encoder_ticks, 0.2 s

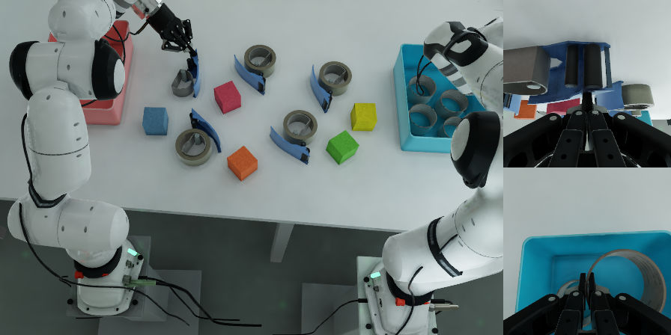R joints 8 0 -18 -134 33 163 -37, 608 -501 146, 50 9 -86, 2 -100 -9, 6. L joints -6 37 3 -85 -43 94 -48, 613 237 72, -33 -66 -67, 89 -45 0, 0. Camera -246 -4 1195, 40 2 -92, 8 -100 1
2141,2050,1840,518,2428,3902,1622,6,1978,2472,2083,1085,1556,3115,1505,0

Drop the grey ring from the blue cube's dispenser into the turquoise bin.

2133,2110,1843,553,2492,3913,1551,0,1977,2475,2084,1078,1555,3123,1507,0
